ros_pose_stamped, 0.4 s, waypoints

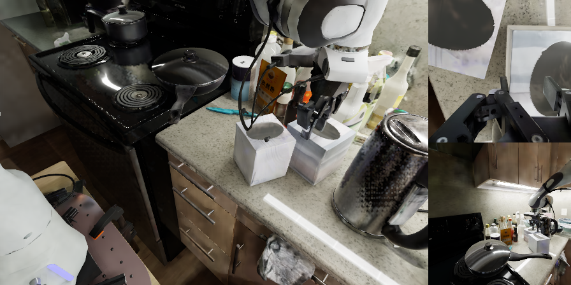R 568 -229 140, -1 0 -100, 99 -16 -1, 46. Camera 73 -393 534, 52 52 -68, 71 -71 0
pose: {position: {x: 0.5680, y: -0.2295, z: 0.1402}, orientation: {x: -0.763, y: -0.647, z: 0.004, w: 0.005}}
gripper: {position: 0.0464}

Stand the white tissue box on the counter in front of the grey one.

pose: {position: {x: 0.5288, y: -0.2085, z: 0.1779}, orientation: {x: -0.557, y: -0.831, z: 0.003, w: 0.001}}
gripper: {position: 0.0466}
